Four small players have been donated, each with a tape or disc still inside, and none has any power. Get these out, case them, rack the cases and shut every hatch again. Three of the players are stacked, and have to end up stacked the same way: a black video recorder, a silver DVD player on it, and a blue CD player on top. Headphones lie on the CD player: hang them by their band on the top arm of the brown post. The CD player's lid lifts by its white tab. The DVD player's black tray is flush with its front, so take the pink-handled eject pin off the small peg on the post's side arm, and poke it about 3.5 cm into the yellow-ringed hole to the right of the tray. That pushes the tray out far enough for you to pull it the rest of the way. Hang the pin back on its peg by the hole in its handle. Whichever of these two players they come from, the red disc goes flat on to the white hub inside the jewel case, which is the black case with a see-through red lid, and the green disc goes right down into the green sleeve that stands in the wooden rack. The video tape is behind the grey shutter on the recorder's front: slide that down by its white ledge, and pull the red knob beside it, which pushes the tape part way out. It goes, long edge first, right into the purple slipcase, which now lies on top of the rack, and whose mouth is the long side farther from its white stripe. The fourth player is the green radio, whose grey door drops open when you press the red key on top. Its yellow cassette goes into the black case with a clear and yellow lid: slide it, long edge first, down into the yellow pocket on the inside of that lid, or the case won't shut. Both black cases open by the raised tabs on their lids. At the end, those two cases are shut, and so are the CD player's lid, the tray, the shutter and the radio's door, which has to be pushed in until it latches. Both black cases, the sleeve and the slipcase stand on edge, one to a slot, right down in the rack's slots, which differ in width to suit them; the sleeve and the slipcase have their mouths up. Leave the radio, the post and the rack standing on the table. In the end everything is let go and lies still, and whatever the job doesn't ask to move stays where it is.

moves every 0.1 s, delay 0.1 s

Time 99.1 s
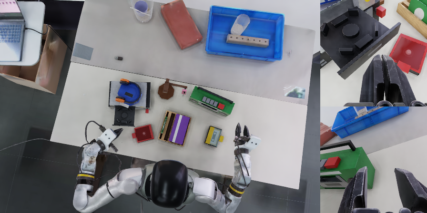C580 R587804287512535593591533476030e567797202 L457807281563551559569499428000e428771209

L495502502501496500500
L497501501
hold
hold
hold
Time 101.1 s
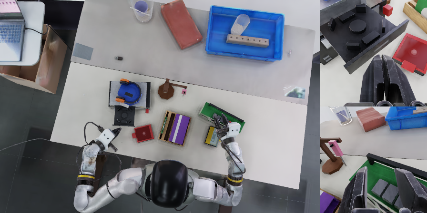C580 R557799298470531590594524523030e572797213 L456808281561550562571500430000e428772208

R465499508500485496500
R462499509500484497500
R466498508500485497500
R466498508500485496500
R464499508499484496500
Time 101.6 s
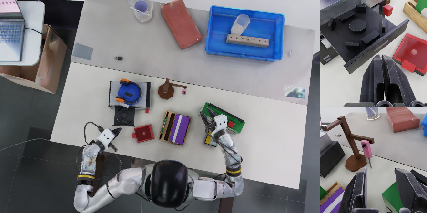C580 R540797302450531581586518547030e574796225 L456808281561550562571500430000e428772208

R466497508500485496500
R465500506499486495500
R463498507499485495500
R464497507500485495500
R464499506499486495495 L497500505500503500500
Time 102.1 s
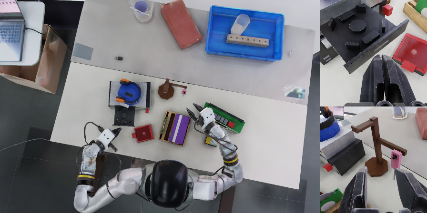C580 R526794305436534569576513564030e573794236 L456808281561550562571500430000e428772209

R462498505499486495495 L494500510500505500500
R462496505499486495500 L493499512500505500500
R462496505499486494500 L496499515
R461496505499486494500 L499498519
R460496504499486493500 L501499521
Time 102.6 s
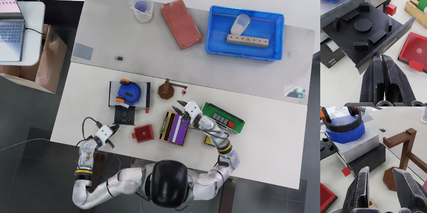C580 R509791307425538554560508579026e568789250 L454808286564551558567500426000e426773215

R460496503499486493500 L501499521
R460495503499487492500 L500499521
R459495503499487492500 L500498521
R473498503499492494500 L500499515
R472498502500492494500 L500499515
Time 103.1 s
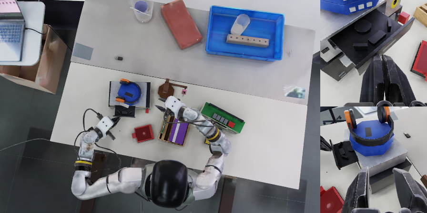C580 R491789307420547536543504590026e557782264 L455808295564550558567499426000e424775223

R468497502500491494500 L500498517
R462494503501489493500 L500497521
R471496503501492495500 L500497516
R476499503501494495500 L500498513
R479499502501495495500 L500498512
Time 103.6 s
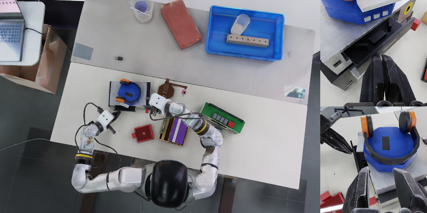C580 R478789307419554525531503595026e548776269 L455809301564550558568499426000e424775229

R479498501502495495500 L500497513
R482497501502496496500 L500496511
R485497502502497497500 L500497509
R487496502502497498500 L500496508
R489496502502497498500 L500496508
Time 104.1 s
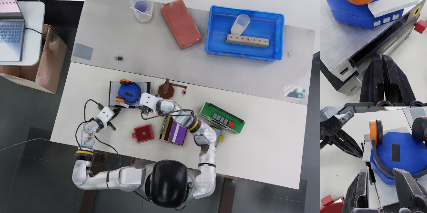C580 R472790306420557521527503596026e542773271 L455809304564550558568498427000e424776232

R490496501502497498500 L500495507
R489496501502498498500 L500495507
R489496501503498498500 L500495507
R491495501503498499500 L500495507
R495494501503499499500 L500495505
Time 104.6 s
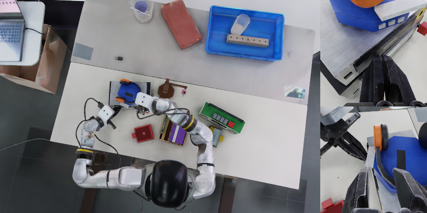C580 R468790306421559518524502597026e539771271 L455809305564551558568498427000e424777233

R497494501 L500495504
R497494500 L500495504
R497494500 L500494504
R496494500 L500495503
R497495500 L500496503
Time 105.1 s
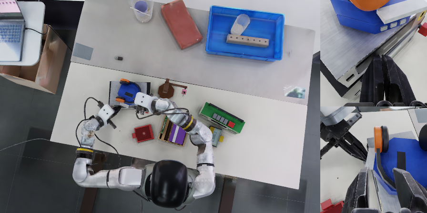C580 R468789306421558519524501597026e538771271 L455809305564551558568498427000e424776234

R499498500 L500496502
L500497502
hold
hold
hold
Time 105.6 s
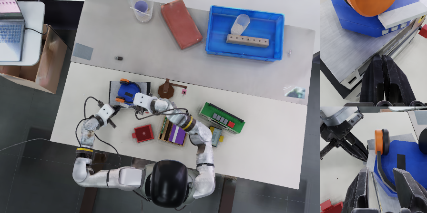C580 R468789306421559519523500597026e537770272 L455808306564550558568499426000e424776233

R494504502500499500500 L498498495
R490507503500498499500 L496497492
R488509504 L497496490
R494507504 L500495494
R495505502 L500496493
R495504502 L500498492
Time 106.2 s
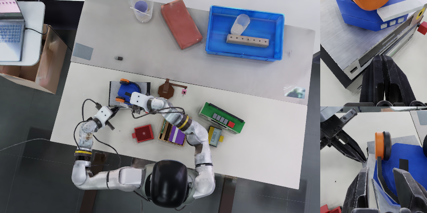C580 R464792308422559518522500597026e534770271 L453807304563551559569500427000e424775231

R494505501 L499498490
R495505502501499500500 L499497491
R497504501 L500498493
R496504501 L501499496
R494504500 L502500497
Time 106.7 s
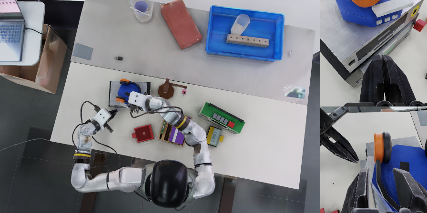C580 R462793308421559518522499598026e532770271 L452806301563551559568501427000e424774229

R496504500 L502501497
R498502501 L502502497
L501502497
L501502497
R500501499500499500492 L501501498
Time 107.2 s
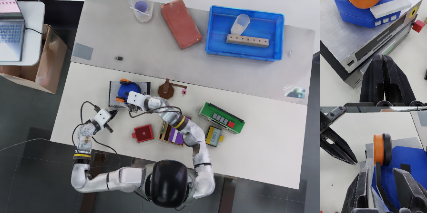C580 R461794309421559518522499598026e531770271 L452806301563550559568500427000e424774228

R499501499500499500492
R499500499500499500486
R500500500500500500487
R500500499500500500490
R500500499500500500493
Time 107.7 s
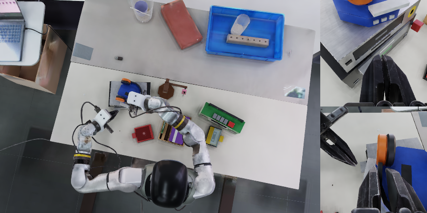C580 R461794308421559517521499598008e531770271 L452806300564550559568499427000e424774228

R500500499500500500493
R501500500499500500495
R500501500499500500495
R501501500
R500500501
R500500500
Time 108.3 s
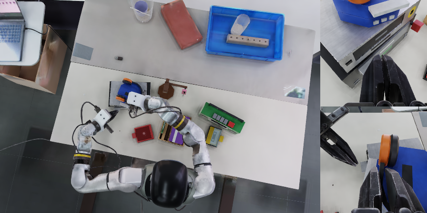C580 R461794308421559517521499598007e531770271 L452806300564550559568500427000e424774228

hold
hold
hold
R500492500 L504511490500507499500
R500484500 L507522480501513498500
R500483500 L506523481501512499500
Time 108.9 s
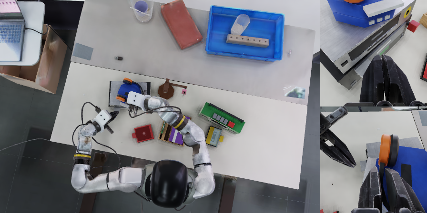C580 R461792309422561518521499598007e531768271 L454809297570548554562498421000e424777227

R503482499503499498493 L506525478501513500500
R506482498505497494493 L508527474501515499500
R505482497506496494493 L507524477501513499500
R507490496506495491493 L508526475500514500500
R512495496508494489493 L510528472500515500500
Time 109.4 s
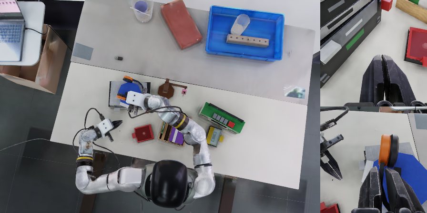C580 R464786307427566518516491598007e532762272 L457819287580545540545499411000e427784226

R512496497508495489493 L509526474501514499500
R514497499509495488493 L509527472501514499500
R515497498509494487493 L510528469501515500500
R515498499509494488493 L509527470500515500500
R518499498510494486493 L506517480500510501500
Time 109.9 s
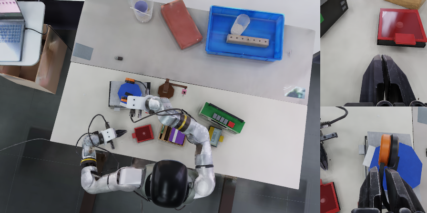C580 R470785306437575520506479598007e534757272 L461828277587542526529500404000e430790225

R521499497511493484493 L503509490499505501500
R525498498512492482493 L503504495
R526500498512492482493 L502504496
R525502499512491482493 L502503496e496495503
R525503499512491481493 L502503496e496494503
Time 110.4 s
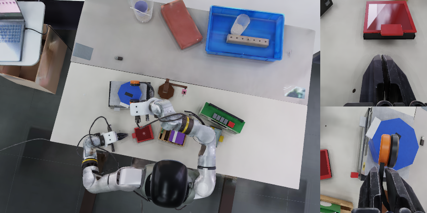C580 R481785304457586526485464592007e539751271 L461830274587543522524500403000e431791226

R524504500512491481493 L502501498
R525505502512491481493
R526506503512491482493
R525506504512491482493
R524506505512490482493
